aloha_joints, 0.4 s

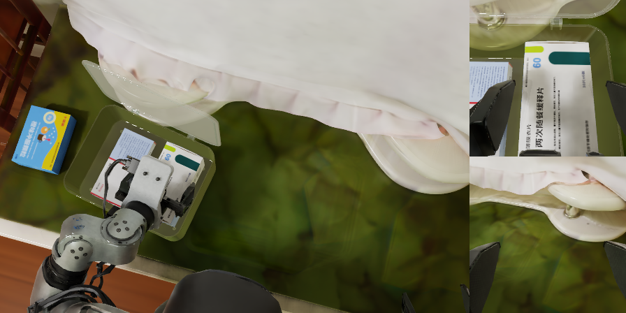R joints 18 -19 -63 -36 34 39 71, 176 -271 172, 87 42 -27, 41 -91 -8, 82. L joints -11 40 20 -46 -107 77 64, 243 164 98, 73 -12 -68, -15 -99 1, 76. Camera 109 11 974, 22 7 -97, 29 -96 0
[-0.197, 0.701, 0.344, -0.809, -1.871, 1.339, 1.123, 0.93, 0.315, -0.338, -1.093, -0.632, 0.589, 0.674, 1.244, 1.00]

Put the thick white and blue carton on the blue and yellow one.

[-0.153, 0.657, 0.273, -0.797, -1.529, 1.314, 0.861, 0.93, 0.315, -0.338, -1.093, -0.632, 0.589, 0.674, 1.244, 1.00]
